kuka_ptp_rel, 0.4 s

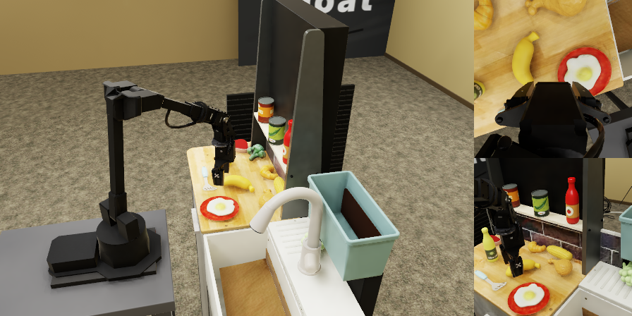R joints 36 9 22 2 59 58, 242 175 70, 1 2 -100, -37 -93 -2, 56. Camera 126 -692 661, 15 84 -53, 98 -18 -1

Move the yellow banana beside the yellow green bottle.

PTP_REL {A1 0.52, A2 5.96, A3 -9.08, A4 -0.09, A5 3.04, A6 4.49}
GRIP(56.0)
